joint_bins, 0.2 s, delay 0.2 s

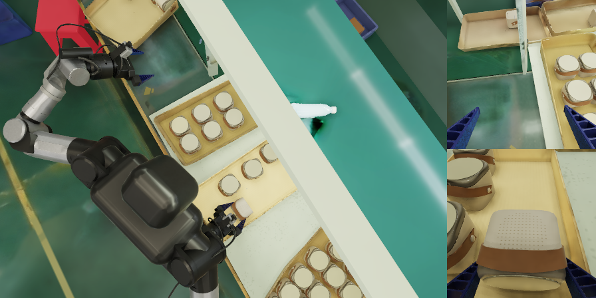R joints 38 -46 52 -130 78 55 10, 175 -236 67, 86 -12 -50, -14 -99 0, 86. L joints 45 66 59 -121 109 51 119, 343 429 338, 77 -29 -57, -36 -93 -2, 103. Camera 160 -156 1404, 13 12 -98, 68 -73 0

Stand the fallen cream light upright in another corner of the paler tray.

128 128 128 126 127 128 127 112 128 128 128 128 128 128 128 255
